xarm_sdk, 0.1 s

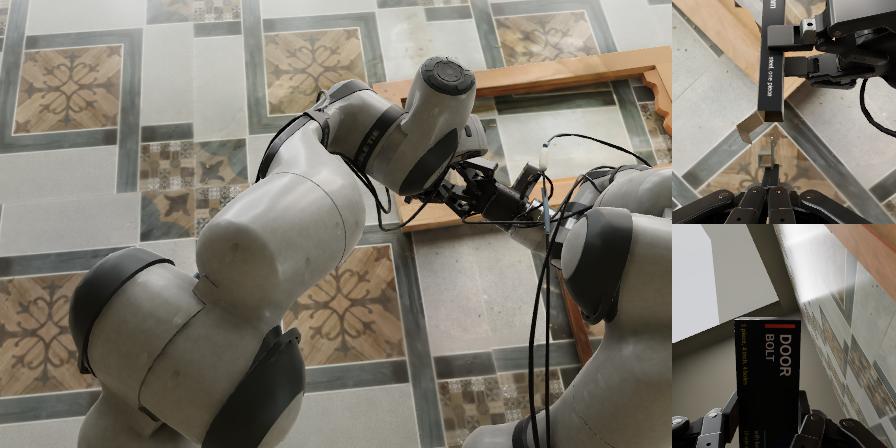R 545 -118 200, 51 86 1, -32 20 -93, 49. L 458 -57 249, 0 0 -100, -54 -84 0, 1. Camera -2 57 1192, 39 1 -92, 6 -100 1
right.set_servo_cartesian([545.1, -118.3, 200.1, -89.3, 22.3, -30.4])
right.set_gripper_position(469)
left.set_servo_cartesian([458.5, -57.1, 248.7, -179.8, 0.0, -32.8])
left.set_gripper_position(13)

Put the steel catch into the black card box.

right.set_servo_cartesian([544.4, -118.2, 200.1, -89.3, 22.3, -30.3])
left.set_servo_cartesian([457.2, -56.2, 250.5, -179.8, -0.1, -32.8])
left.set_gripper_position(0)
